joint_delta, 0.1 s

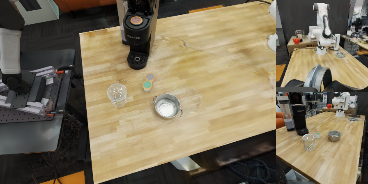R joints 33 128 130 -4 35 1, 587 265 401, 100 -3 -3, -3 -100 0, 74. Camera 542 -358 664, 3 45 -89, 100 -7 -1

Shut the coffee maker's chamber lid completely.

R456407391511486506500
